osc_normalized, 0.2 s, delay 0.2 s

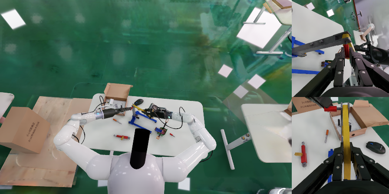R 496 -14 263, 36 79 -51, 91 -41 0, 12. L 501 102 294, 43 -84 -33, -19 -44 88, 11. Camera -116 -36 1495, 52 0 -85, 3 -100 1

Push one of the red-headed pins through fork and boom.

[0.000, 0.000, 0.000, 0.000, 0.000, 0.000, 1.00, 0.026, -0.011, 0.000, 0.000, 0.000, 0.000, 1.00]
